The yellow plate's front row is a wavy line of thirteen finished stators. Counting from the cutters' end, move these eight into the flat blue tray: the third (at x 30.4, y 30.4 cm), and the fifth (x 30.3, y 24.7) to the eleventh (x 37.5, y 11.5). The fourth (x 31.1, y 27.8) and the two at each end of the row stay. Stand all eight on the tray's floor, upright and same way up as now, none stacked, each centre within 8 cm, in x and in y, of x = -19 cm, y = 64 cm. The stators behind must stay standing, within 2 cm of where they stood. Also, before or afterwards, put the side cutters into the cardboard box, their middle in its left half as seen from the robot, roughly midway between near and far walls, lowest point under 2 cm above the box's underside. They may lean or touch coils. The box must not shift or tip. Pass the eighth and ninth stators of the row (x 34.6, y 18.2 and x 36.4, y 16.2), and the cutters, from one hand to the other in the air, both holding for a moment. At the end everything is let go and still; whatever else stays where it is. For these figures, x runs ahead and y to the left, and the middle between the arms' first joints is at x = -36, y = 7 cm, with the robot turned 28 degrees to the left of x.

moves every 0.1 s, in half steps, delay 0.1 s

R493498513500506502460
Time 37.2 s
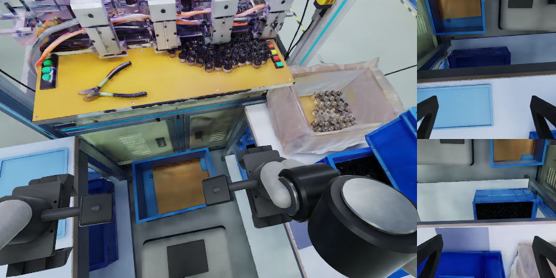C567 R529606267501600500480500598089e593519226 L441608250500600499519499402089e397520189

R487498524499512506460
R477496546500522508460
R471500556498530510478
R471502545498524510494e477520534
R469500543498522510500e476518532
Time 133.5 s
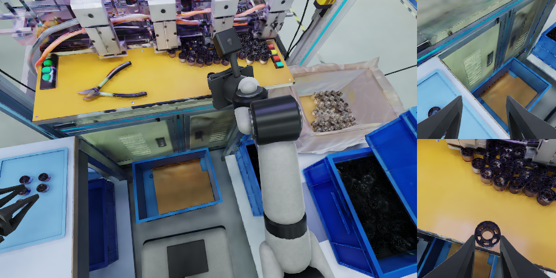C567 R506600333460561569586499551024e544593223 L403629267543553573587499451042e393537176

R457506447498466500500 L546462525500526502500
R462504456498474500500 L536466523502520500500
R465502459500474498500 L537458529504522501500
R454500451500466500500 L546460527502526500500
R461500458500472500500 L538466526502520500500
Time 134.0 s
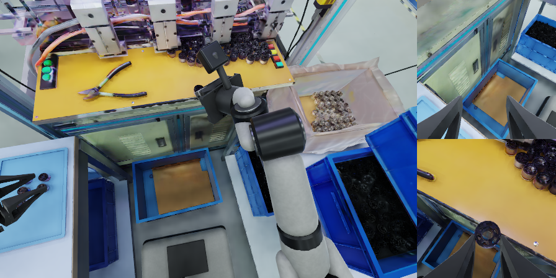C567 R498601323446562557572499570024e552593221 L411622271555554563576499435042e392534177

R467502459500474500500 L543458531504522499500
R455500449500468500500 L550462526502528500500
R460500456500474500500 L540466524504522501500
R463500458500474500500 L543460529504522499500
R457498449500466500500 L550462526500526500500
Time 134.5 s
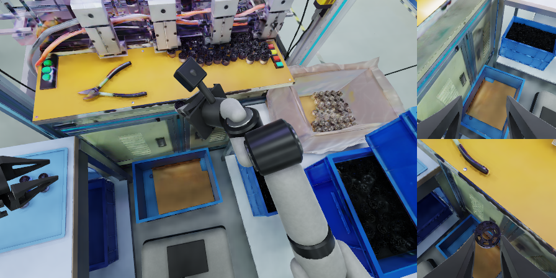C567 R489602312434562542554500584024e560591220 L422614276567554552562499421042e392534180

R464500456500472500500 L540466524502520498500
R463496458500472500500 L541460528504522499500
R456496451500466500500 L550462524502528500500
R463496458500474500500 L540466524504520501500
R467498461500474500500 L538462528504520501500
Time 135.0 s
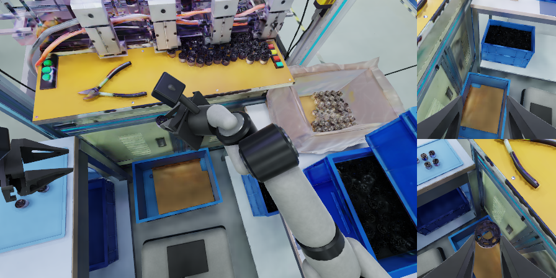C567 R479602301425562524530500595024e564588222 L433607281576553537544499410042e393537184

R457502449500466500500 L548468523500528500500
R463500458500472500500 L542470524504522499500
R464504467500474500500 L542478524504520499500
R459508470500472498500 L544492516500522500500
R461504470500474498500e499476528 L543490518502520498500
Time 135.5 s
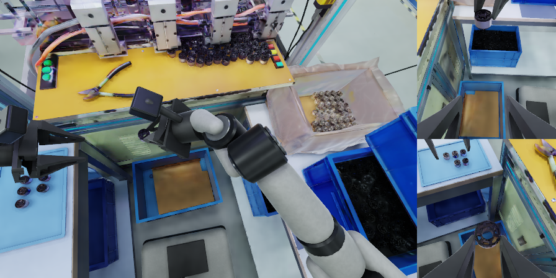C567 R470602292421562506507500600024e566585225 L442603284581554522527499404042e395541189

R464502485500482500500e493482525 L536494515504514499500
R469504494500488500500 L526506511502508500500
R470506496500490500500 L525512507502506500500
R466500487500490502500 L524510504
R474500495502492500500 L518508503500504498500
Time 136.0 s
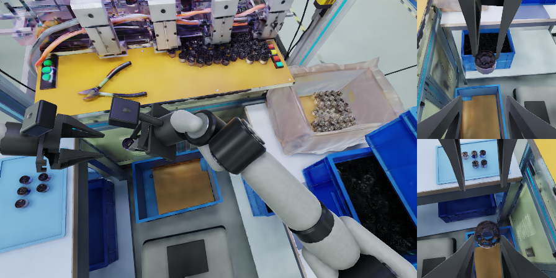C567 R463604289422562495494501600024e564582230 L450603287583553515517500402042e397546194

R479500494502494500500 L514508503
R481500494500494502500 L512506502500504500500
R481500494 L512506500
R483500495500494500500 L512508500
R481500492500494500500 L512508502500502500500
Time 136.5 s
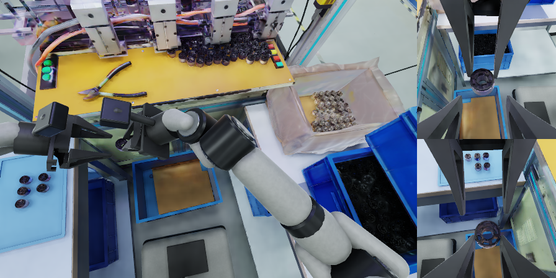C567 R459605289422562492490501599024e561581232 L453605287584553513515500401042e398548196

R485498495 L507506503
R489498496 L504504501
R493498495
R494498497
R494498497
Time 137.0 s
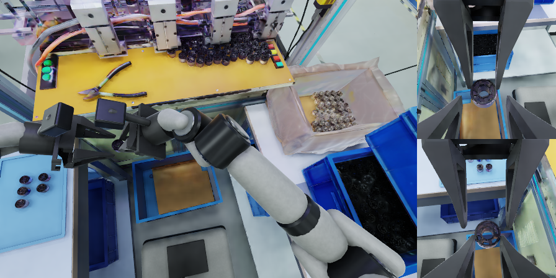C567 R457605288422562490488501599024e560581232 L454605287584553512514500401042e399549197

R494498497
R495498495
R496498497
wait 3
L500500500500502500495
L500500500500502500495
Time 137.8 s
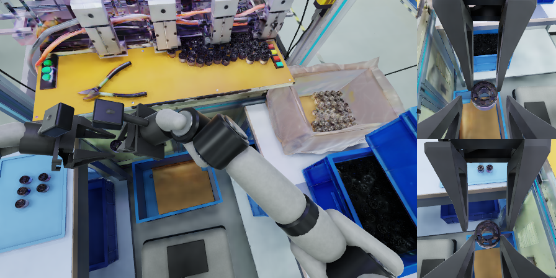C567 R457605288422562490488500599024e560581232 L454606287584553512514500401041e399549197

L502498500500500500492
L502498500500500500492
L500498500500500500492
L500500500500500500492
L500498500500500500492
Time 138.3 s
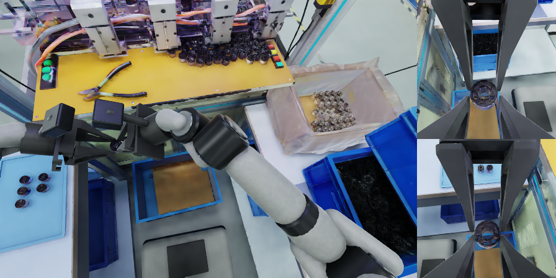C567 R457605288422562490488500599024e560581232 L454606287584553512514500401026e399549197

L500500500500500500492
L500500500500500500495
L500500500500500500495
L500500500500500500506
hold
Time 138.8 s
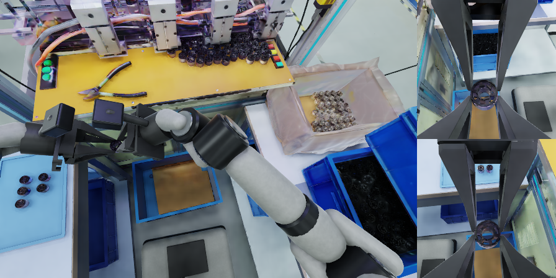C567 R457605288422562490488500599024e560581232 L454606287584553512514500401024e399549197

hold
hold
R500500500500500500514
R500500500500500500509
R500500500500500500505
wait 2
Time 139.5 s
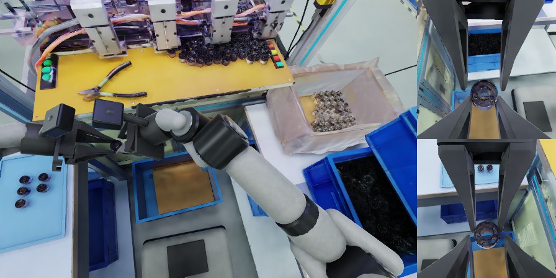C567 R457605288422562490487500599033e560581232 L454606287584553511514500401024e399549196

hold
R506496501 L494494501
R512492500 L488492500
R526482503500504500500 L474482497500496500500
R539476507500510500500 L462474497502490500500
R555480523500522498500 L448482494502478500500
R561490530498532498500 L445498491502470500500
R565502541498536498500 L442520483500468502500
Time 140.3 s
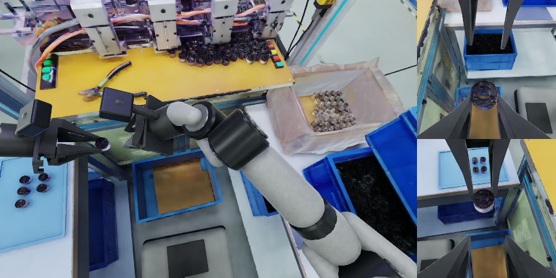C567 R463598290421561497495499600033e564581231 L447602287583553520523501403024e396544193

R566506547498536500500 L446540475498466500500
R550508536498526500500 L464536477498476500500
R548510536498526500500 L464536477498476500500
R555506543500530500500 L461534480500472500500
R549506540500528498500 L463534481498476500500
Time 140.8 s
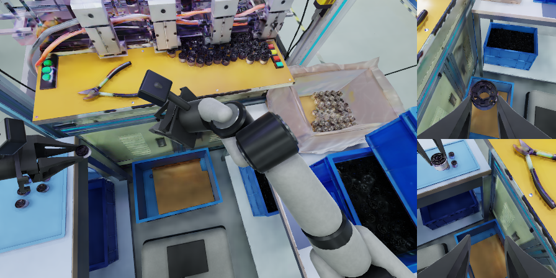C567 R477598301423561516520499598033e566584226 L436608283575553540547501412024e394540185

R546506537498528500500e506504491 L464540477498476500500
R551502542500530500500e501506492 L459538480500472498500
R551504540500528500500 L463536479498476500500
R549504540500528498500 L464538477498476500500
R553504545500532500500 L457538480500470500500
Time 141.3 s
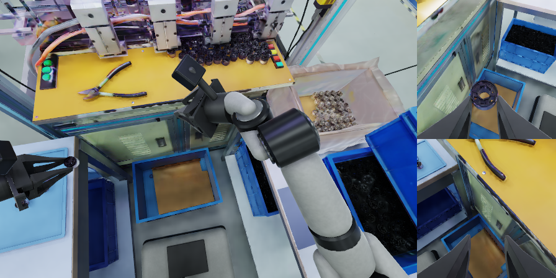C567 R488599310429562533542500591033e567586224 L427616279565553555564501423024e393538181

R547502542500528500500 L461534478498476500500
R551504542500528500500 L464540475498476500500
R556506545500532500500 L455538481500470500500
R553508541498530498500 L459538480498474500500
R551508540498528498500 L462540474496476499500
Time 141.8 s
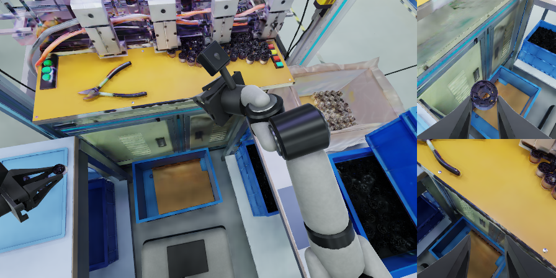C567 R500598321438561550562500578033e562589223 L418624276551552568580501440024e393539178

R556506545500532500500 L455538479500472500500
R555504541500528500500 L459536478500474502500
R551504540500528500500e484502509 L462540474498474500500
R556506545498532500500 L457540478498472500500
R552506538498528500500 L461534480498476500500
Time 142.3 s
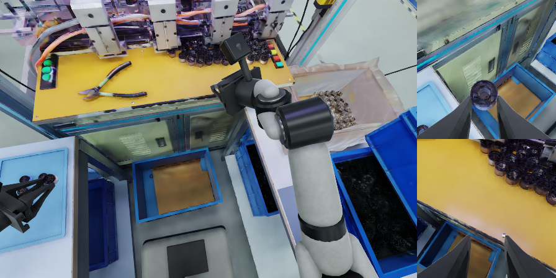C567 R511600330451561562579500562033e557590224 L408632271535552578591501458024e393542176

R547498540500528500500 L464540477498474500500
R556500545500532498500 L463542479500470498500
R554504539498528498500 L469540480500476498500
R549502540500528500500 L469542480498476498500
R556502545500532500500 L465544483500470500500
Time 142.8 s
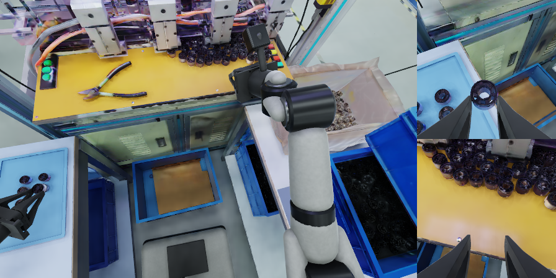C567 R523601340466562571591500543033e551590227 L398640267518553583598500479024e394547175

R551502540500528500500 L470538484500474500500
R539502540500526500500 L476542485500476498500
R538504544502528498500 L473542491502474498500
R539504540502526498500 L476542489500474500500
R522500523502514500500 L492528490500486498500
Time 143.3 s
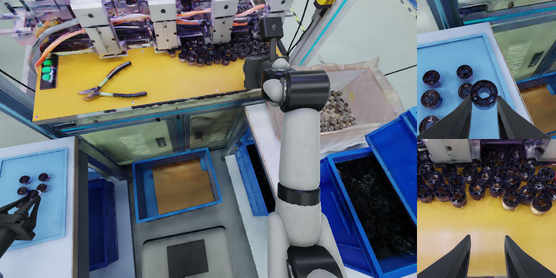C567 R533603350484563576598500520033e542587232 L390650264499553585600501501024e396555175

R512504521502512500500 L493522495500488498500
R512512525500516498500 L486520497500488500500
R510516522500516498500 L489524494500486500500
R506508520502512500500 L491524492500488500500
R509504516502510500500 L493520493500490500500
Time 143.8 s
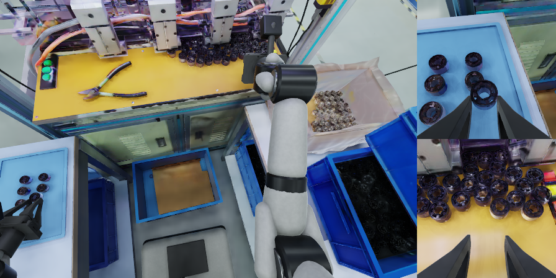C567 R535605355492562578599501510033e536585236 L388655263491553584599500511024e398560175

R512506512500508498500 L494514497500492500500
R510504512500508498500 L494510499500494500500
R512504510500510498500 L493510497500492500500
R510504510500508498500 L491514494500492500500
R508504510502506498500 L495514493500494500500
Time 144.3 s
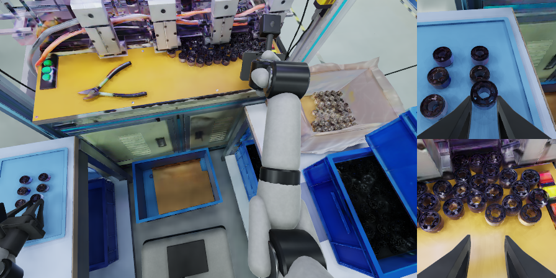C567 R536607358496562578600501505033e533582238 L387658262486553584599500516024e400563175

R509502506502506498500 L497508495
R510502502 L498504498
R508500501 L496502499
R510500502 L496500499
R510500502
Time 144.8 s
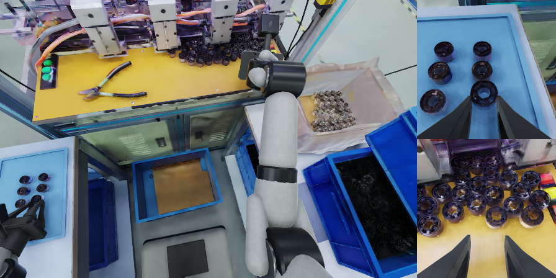C567 R535607359497562578600501503033e532582238 L386659262485553584598500518024e400564175

R510500500
R506500499
R504500499
hold
R504508509 L500506500
R504514519 L500512500
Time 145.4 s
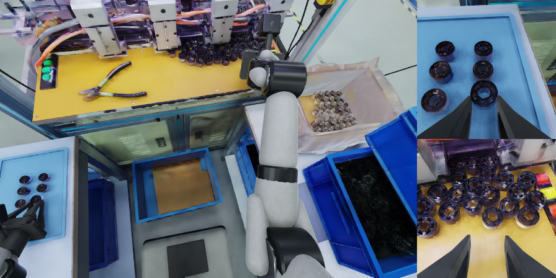C567 R536607359499562579600500502033e532581239 L386659262484553584598500518024e400565175

R504514519 L502514500
R501506516 L506512501
R501500515 L506510501
R502504513 L504508501
R502506511 L506508501
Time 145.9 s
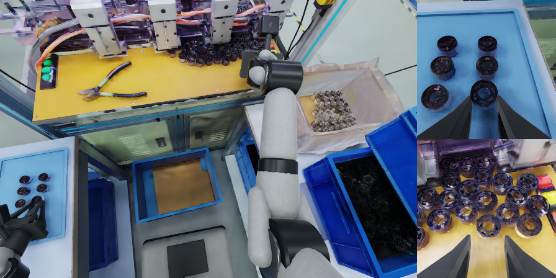C567 R537611363499562579600500502033e532578242 L385662261483553583598501520024e402567175

R502504511 L506506501
R502504511 L507506503
R502502509 L506506501
R501498504 L506504501
L506502501
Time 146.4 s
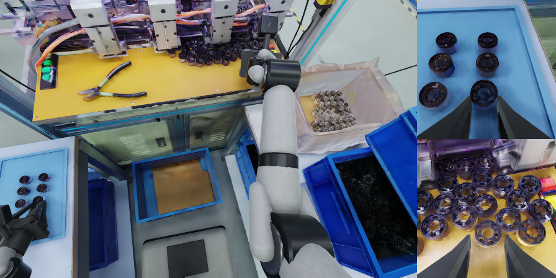C567 R538612365499562579600500502033e533576243 L385663261483553583598501520024e402568175

L504500503
L504500503
hold
hold
hold
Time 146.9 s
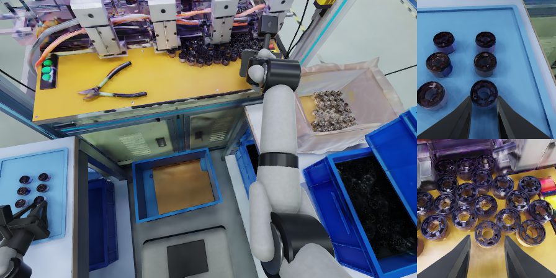C567 R538612365499562579600500502033e533576243 L386663261484553583598500519024e402568175

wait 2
R500500500500500500495 L500500500500500500524
R500500500500500500495 L500500500500500500524
R500500500500500500492 L500500500500500500516
R500500500500500500492
R500500500500500500492
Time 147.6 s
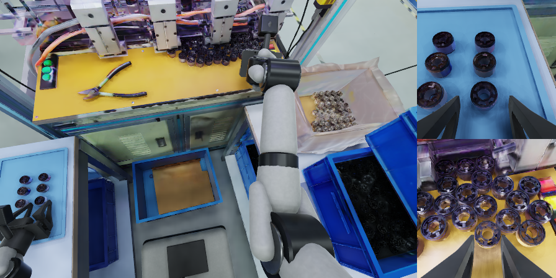C567 R538612365499562579600500502025e533576243 L386663261484553584598500519047e402568175

R500500500500500500492
R500500502500500500495
R500500500500500500495
R500500500500500500506
hold
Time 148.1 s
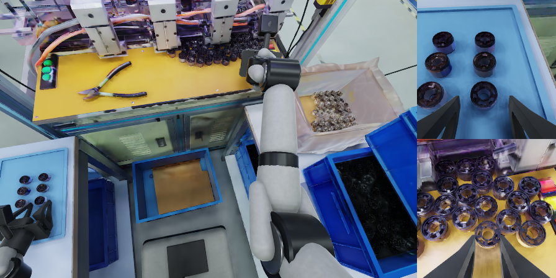C567 R538612365499562579600500502024e532576244 L386663261484553584598500519047e402568175

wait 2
R500496500 L501494496500500500495
R500490498 L501486492500500500495
R501482496 L502472488500502500500
R501476494 L500462480498506500500
R501468484 L496444481500516502500
R500462478 L497430483500526502500
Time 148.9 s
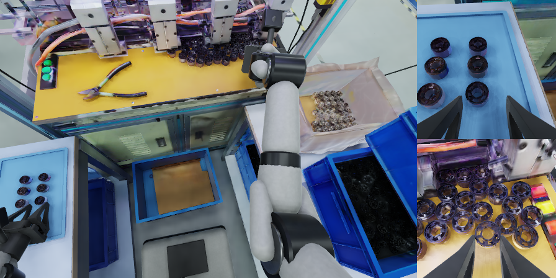C567 R539607365500561579600500501024e533577243 L388658259489553584599499514042e399562174

R483470460498486500500 L509430496500532502500
R468488445496474501500 L516428511500534502500
R455508438496468501500 L529438520502532502500
R455514438496468499500 L535450517500530502500
R459514449496472499500 L528466512498524500500
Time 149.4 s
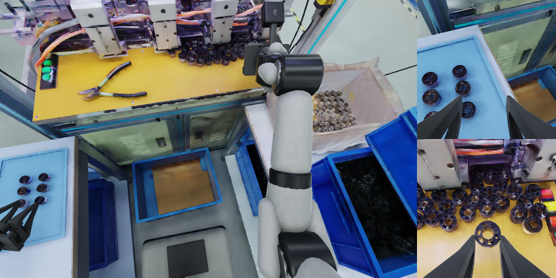C567 R532599355487560579599499517024e538584236 L393643260511552584599500487042e394547173

R456510451498472500500 L532466514498524500500
R453508446498468500500 L537462519500526502500
R452506452496472501500 L535464519500522500500
R458512451496472499500 L533466519500522500500
R451508446498468500500 L537466517500526502500
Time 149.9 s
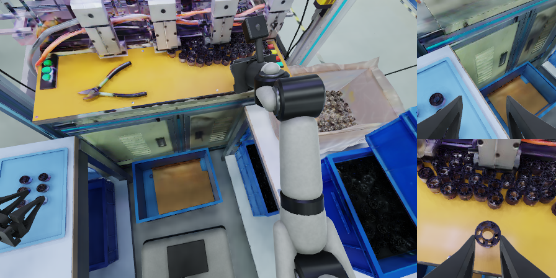C567 R521600344469560574592499539024e548589229 L402635265528553580594499467042e393541175

R454508451498470502500 L535466519500524500500
R458510451496472499500 L532462522500524500500
R451506446498468500500 L536460523500526502500
R448502451498470500500 L534462523502522502500
R456504453498472500500 L532462524502522500500
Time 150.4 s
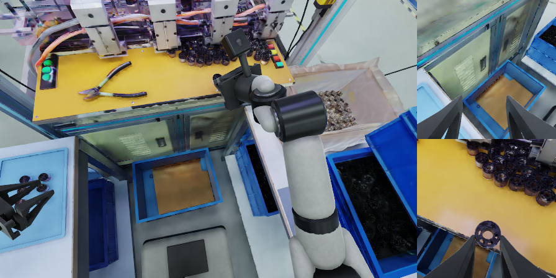C567 R510601332452561563579499561024e556590225 L411627269545553572585499447042e393537176

R449502447498468500500 L537464521500526500500
R452502450500470502500 L536464523502524500500
R454506451498470500500 L540460526502524500500
R451506446498468500500 L545462523500526500500
R451502450498470502500 L539462522500522500500
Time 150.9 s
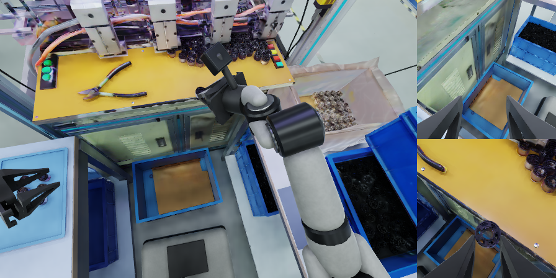C567 R499601321439562550563499578024e563589223 L419620273559554561572499431042e392535178

R456498451500470500500 L538460526502524500500
R451502446500466500500 L543462522500528500500
R453502448498470500500 L538464524502522498500
R456498453500472500500 L536464523502522500500
R451496448500468500500 L543464522500526500500
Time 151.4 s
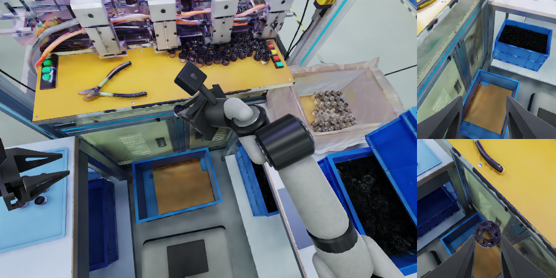C567 R488602309429562533542500591024e567586223 L429611278570553547556499417042e393536181

R454498451500470500500e520476514 L538464524502524498500
R458498453500470500500e519474518 L536464525502522500500
R454498451500468500500 L539472520500526502500
R460502454498472500500 L539470520502522500500
R455504457498472498500 L539476522502522498500
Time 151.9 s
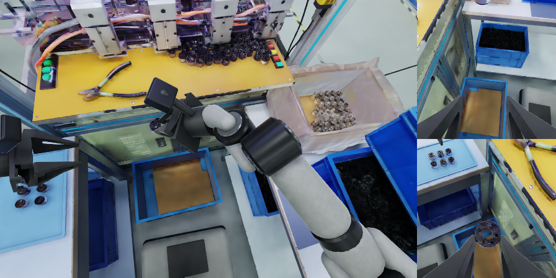C567 R476601297422561514517499599024e570582226 L439604283579553530536499407042e394539186

R455506461498470498500 L539488518500524500500
R456504465500472500500 L540490516500522500500
R461504482500480500500 L538496513502516498500
R461506489500486500500 L529508510500510500500
R463504491500488500500 L526514505500506500500
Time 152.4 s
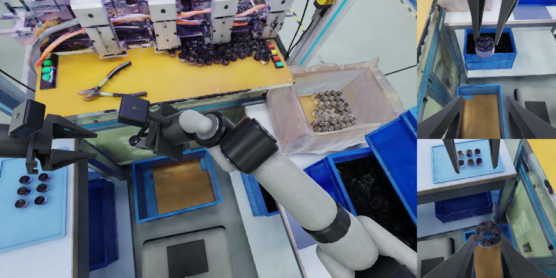C567 R466604290422562498497500600024e568579230 L448602286583553517520500402042e396545193

R469500490500490500500 L524512503500506500500
R475502493498492500500 L520512502
R479500492498492502500 L516510499498504500500
R483502493500492502500 L512508500
R485502493500494500500 L510508500498502500500
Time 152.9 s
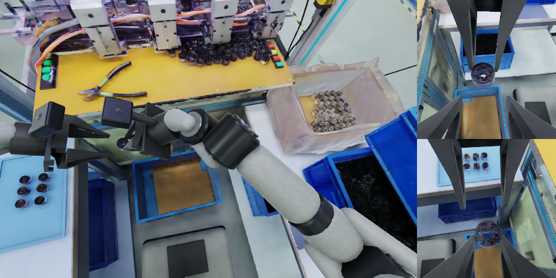C567 R460604289422562493491500600024e564578233 L452604287584553514516500401042e398548195

R485504493498494500500 L510506500500504500500
R485502493498494500500 L511508498
R487502493 L510506500
R489500494 L509504498
R493498495 L504502499
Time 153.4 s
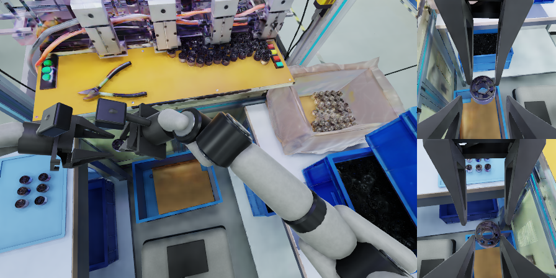C567 R457605289422562491489500599024e562578234 L454606287584553512514500401042e399550196

R496498497
R497498495
R497500495
R497500495
R497500495
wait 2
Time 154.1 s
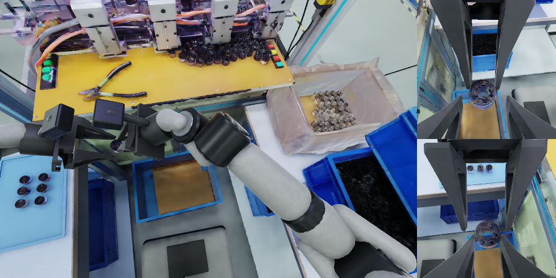C567 R457605288422562490488500599024e562578234 L454606287584553512514500401042e399550196

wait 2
L500500500500500500495
L500500500500500500495
L500500500500500500492
L502500500500500500492
L500500500500500500492
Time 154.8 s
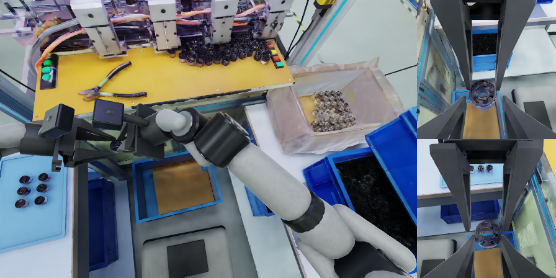C567 R457605288422562490488500599024e562578234 L454606287584553512514500401033e399550196

L500500500500500500492
L500500500500500500492
L500500500500500500492
L500500500500500500495
L500500500500500500495
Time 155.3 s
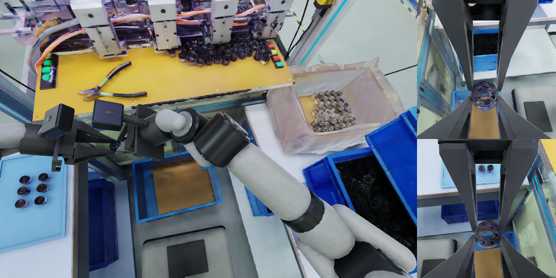C567 R457605288422562490487501599024e562578234 L454606287584553512514500401024e399550196

L500500500500500500506
hold
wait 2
R502500500500498500516
R500500500500498500516
R500500500500500500511
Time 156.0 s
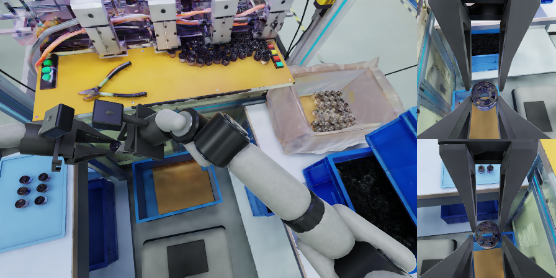C567 R457605288422562490487500599033e562578234 L454606287584553512514500401024e399550196

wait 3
R506498499 L494496499
R512492500 L488492498
R524482501 L474484497500496500500
R536476505 L460474496500492500500
R538482515 L443484491502480500500
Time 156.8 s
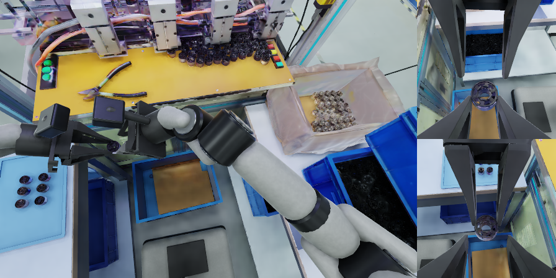C567 R459602288421561490487499599038e563577235 L452605286584553513516499401024e398548195

R532488522 L438496486502470500500
R523492529 L433520475500466502500
R518494536 L436542463496466501500
R511496529500500502500 L451540466496474499500
R507496528 L451538468498474500500
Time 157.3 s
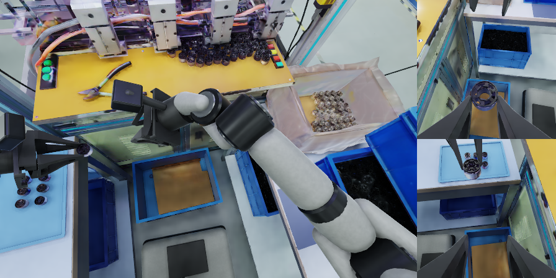C567 R465600295422562490488500599038e565575236 L438606283578553534539501408024e394540186

R503494529 L448536472500470500500
R503494527 L451538470498472500500
R503492529 L451540468498472500500
R502494531 L447538469500470500500
R502496531500500502500 L451538470498474500500
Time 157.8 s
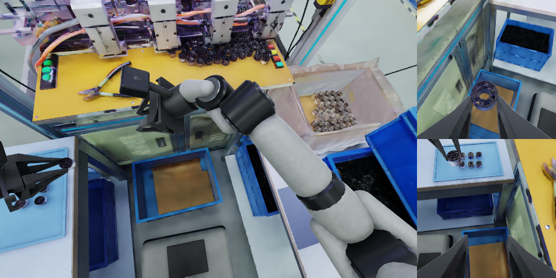C567 R466600301422561490487501599038e563573238 L426614277568552552560501420024e393537180

R504494531 L451540468498472500500
R502496533 L445540469498468500500
R504496531502500502500 L449540468498472502500
R502494531 L447540468498472502500
R502496531 L444538471500470500500
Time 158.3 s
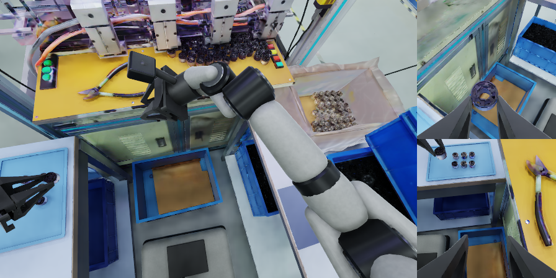C567 R467600309421560490488501599038e560572241 L415623271554552566577501436024e392536177

R502496531 L447538469498472500500
R502494531 L449540466498472500500
R502494533 L445540469498470500500
R504494531502500502500 L447538469498472502500
R502494531 L449540468498472500500
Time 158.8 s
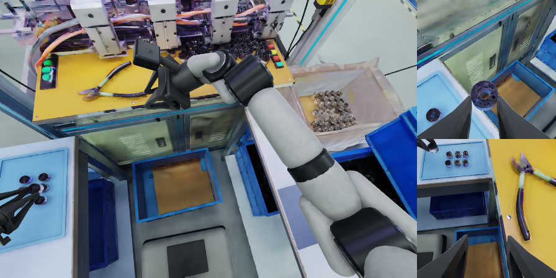C567 R468600316421560490488501599038e556569244 L402631265536552577590500457024e393538175

R500498533 L447540468500470500500
R499498528 L449540468498472500500
R494496529500500502500 L459544470498472498500
R492496533 L454546473500468498500
R492498529 L458542474500472500500
